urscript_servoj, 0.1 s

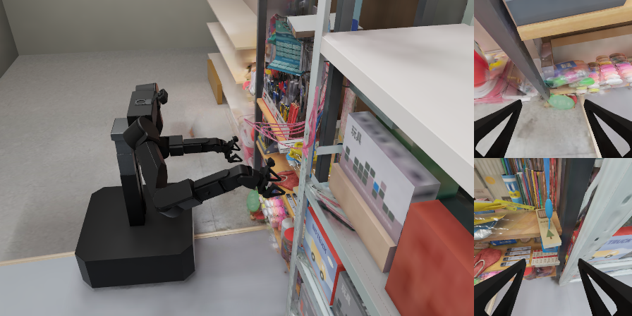R joints -43 60 15 -78 -62 3 47, 680 -531 313, 92 0 -40, -1 -100 -1, 82. L joints 5 -7 0 85 1 0 -33, 605 261 -62, 84 7 -54, 1 -99 -12, 99. Torso joints 220. Base. Camera 371 -1813 1341, 9 82 -56, 99 -10 0
servoj([-0.7442, 1.0524, 0.2563, -1.3611, -1.0746, 0.0479, 0.8279]) # right
rq_move(45) # right
servoj([0.0909, -0.1307, -0.0048, 1.4894, 0.0106, 0.0049, -0.5819]) # left
rq_move(2) # left
set_torso([0.220])
set_base([0.000, 0.000, 0.0000])

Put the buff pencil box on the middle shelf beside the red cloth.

servoj([-0.7890, 1.0375, 0.2895, -1.2864, -1.0633, 0.1606, 0.8035]) # right
rq_move(40) # right
set_base([0.000, 0.000, -0.0003])
